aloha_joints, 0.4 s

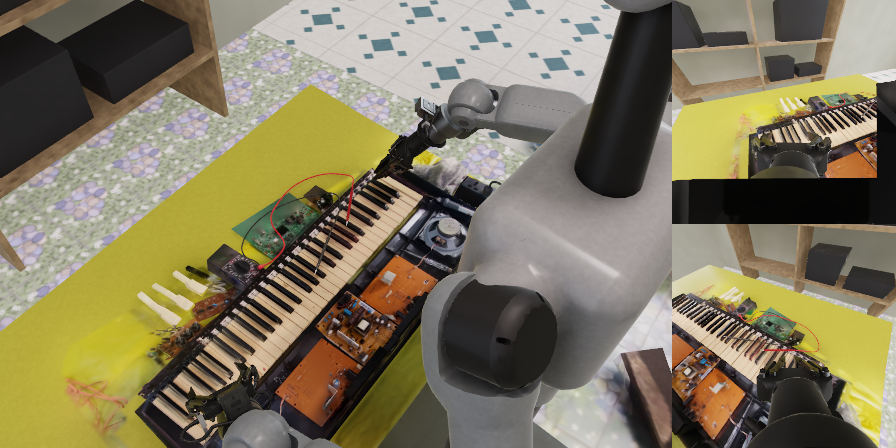R joints -54 38 9 89 29 -37 -29, 532 -284 154, 49 37 -79, 61 -79 1, 21. L joints 89 -69 -50 -107 -7 28 30, 406 338 172, 77 -21 -60, -25 -97 1, 89. Camera -98 551 1224, 43 -47 -77, -74 -68 0
[1.546, -1.202, -0.868, -1.871, -0.131, 0.489, 0.522, 1.00, -0.945, 0.661, 0.159, 1.560, 0.505, -0.648, -0.507, 0.24]

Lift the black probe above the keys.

[1.546, -1.202, -0.868, -1.871, -0.131, 0.489, 0.522, 1.00, -0.609, 0.660, -0.178, 1.429, 0.335, -0.617, -0.782, 0.23]
